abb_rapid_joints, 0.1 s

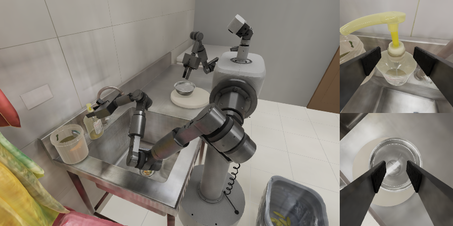R joints 157 -42 -96 -104 93 136 -2, 381 -444 517, 20 32 -93, 77 -63 -5, 38. L joints -129 -92 150 -99 28 96 -63, 714 233 515, 88 19 -44, 20 -98 -1, 64. Camera 9 804 1052, 31 -76 -56, -93 -38 0
T_ROB_R: MoveAbsJ [156.6,-42.5,-96.3,-104.1,93.2,135.6,-2.2], vmax, fine, tool0;
T_ROB_R: g_MoveTo 38.0;
T_ROB_L: MoveAbsJ [-128.7,-91.7,149.5,-98.6,27.8,95.8,-62.9], vmax, fine, tool0;
T_ROB_L: g_MoveTo 64.1;

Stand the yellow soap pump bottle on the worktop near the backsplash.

T_ROB_R: g_MoveTo 37.9;
T_ROB_L: MoveAbsJ [-129.1,-91.7,149.3,-97.8,27.3,95.3,-63.0], vmax, fine, tool0;
T_ROB_L: g_MoveTo 64.0;
